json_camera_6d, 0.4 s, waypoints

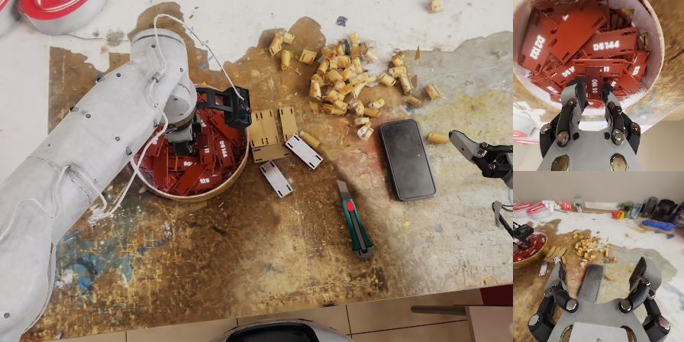R 339 -81 646, -38 -79 49, 92 -36 14, 120. L -129 -56 814, 0 29 96, 11 95 -29, 26. Camera 820, 0 -29 -96
{"right": {"position": [0.339, -0.081, 0.646], "rotation": [-0.065, -0.504, -0.861, 0.923, -0.358, 0.140], "gripper": 0.120}, "left": {"position": [-0.129, -0.056, 0.814], "rotation": [0.994, -0.106, 0.027, 0.109, 0.951, -0.290], "gripper": 0.026}}

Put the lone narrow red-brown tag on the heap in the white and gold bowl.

{"right": {"position": [0.308, -0.078, 0.659], "rotation": [-0.156, -0.587, -0.795, 0.904, -0.409, 0.124], "gripper": 0.066}, "left": {"position": [-0.128, -0.057, 0.813], "rotation": [0.993, -0.114, 0.032, 0.118, 0.950, -0.288], "gripper": 0.046}}
